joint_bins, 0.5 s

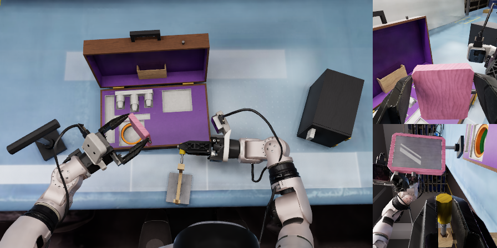R joints -43 -21 18 36 91 72 29, 270 41 108, 7 100 -3, 4 -3 -100, 13. L joints -28 91 -59 -9 -79 -35 -29, 297 147 173, 63 -77 -13, -77 -63 2, 66. Camera 98 33 940, 27 0 -96, 0 -100 0

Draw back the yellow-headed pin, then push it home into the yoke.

128 128 128 128 128 128 128 0 109 100 128 117 147 156 222 74
